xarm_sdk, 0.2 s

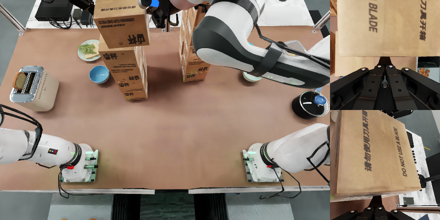R 384 66 647, 52 48 -71, 82 -4 57, 0. L 378 238 643, -22 -42 -88, -96 -6 27, 0. Camera -96 15 1025, 36 1 -93, 0 -100 -1
right.set_servo_cartesian([384.2, 66.2, 647.2, 141.2, -24.7, 105.7])
right.set_gripper_position(0)
left.set_servo_cartesian([378.3, 237.9, 643.4, 163.0, -23.3, -79.8])
left.set_gripper_position(4)

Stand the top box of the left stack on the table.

right.set_servo_cartesian([347.8, 30.2, 645.3, 141.0, -25.3, 107.3])
left.set_servo_cartesian([351.9, 181.9, 650.8, 162.4, -24.8, -78.9])
left.set_gripper_position(0)
